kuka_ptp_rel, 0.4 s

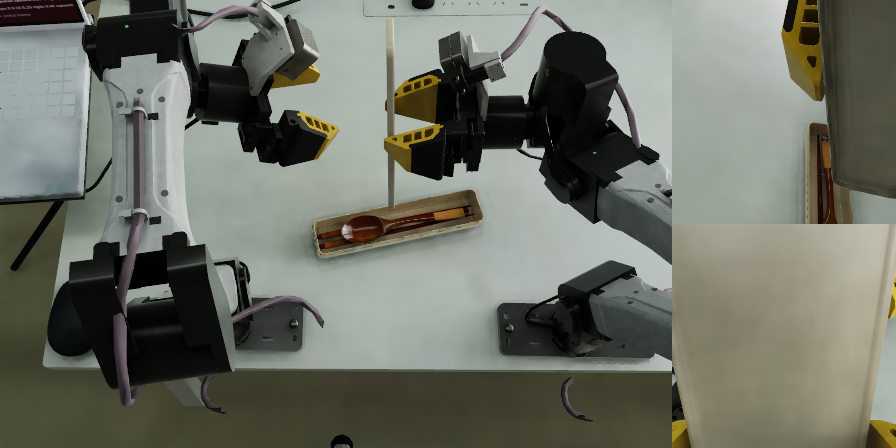R joints 28 57 28 17 -61 7, 171 26 237, 1 100 -9, 96 -4 -29, 55. L joints 10 65 58 -78 64 74, 197 111 236, 20 -88 -44, -95 -29 15, 79. Camera -186 87 851, 36 0 -93, 2 -100 1

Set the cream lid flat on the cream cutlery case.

R: PTP_REL {A1 10.34, A2 4.02, A3 8.71, A4 -22.40, A5 12.63, A6 -14.71}
R: GRIP(44.6)
L: PTP_REL {A1 9.75, A2 1.83, A3 2.37, A4 -4.88, A5 -10.19, A6 7.37}
L: GRIP(79.7)
